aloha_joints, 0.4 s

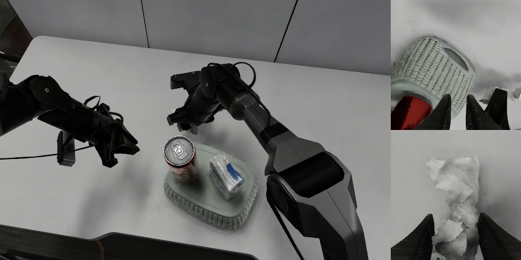R joints 37 140 -118 13 62 -5, 406 47 55, 5 32 -95, 58 -78 -23, 38. L joints -11 86 -52 -39 51 -106, 278 144 146, 12 -52 -84, 88 44 -15, 13. Camera 34 -39 710, 48 9 -87, 18 -98 0
[-0.198, 1.505, -0.911, -0.680, 0.898, -1.849, 0.13, 0.639, 2.445, -2.067, 0.235, 1.076, -0.082, 0.38]

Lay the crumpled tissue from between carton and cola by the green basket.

[-0.198, 1.505, -0.911, -0.680, 0.898, -1.849, 0.12, 0.641, 2.479, -2.055, 0.256, 1.041, -0.107, 0.33]
